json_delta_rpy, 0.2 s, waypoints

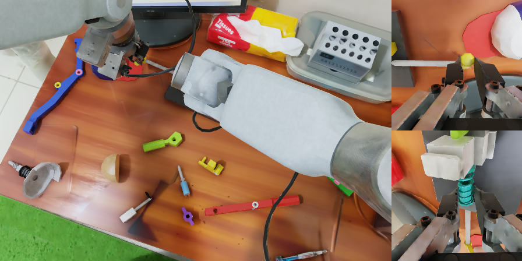R 598 123 51, 39 21 -89, -92 12 -37, 15. L 596 270 61, 16 -1 -99, 11 99 1, 14. Camera 240 4 842, 29 10 -95, 32 -95 0

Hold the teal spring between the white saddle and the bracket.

{"right": {"position": {"x": 1.0, "y": -0.3, "z": -7.0}, "rotation": {"roll": -0.1, "pitch": -0.1, "yaw": -0.1}, "grip": 0.00}, "left": {"position": {"x": -0.2, "y": -0.2, "z": -0.1}, "grip": 0.00}}
